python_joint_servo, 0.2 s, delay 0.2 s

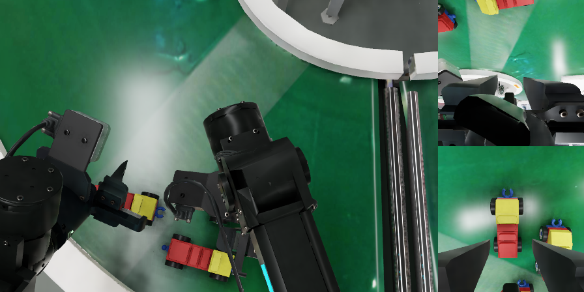R joints 33 145 145 -89 1 -59, 411 -1 87, 0 0 -100, -100 -2 0, 50. L joints -9 87 64 -23 1 0, 417 185 171, 69 -11 -71, 17 99 0, 37. Camera 328 19 750, 24 6 -97, 24 -97 0
right.servo_j([0.575, 2.533, 2.529, -1.559, 0.016, -1.035])
right.gripper.move(0.050)
left.servo_j([-0.156, 1.516, 1.122, -0.400, 0.021, 0.002])
left.gripper.move(0.037)

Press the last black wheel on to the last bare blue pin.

finish()
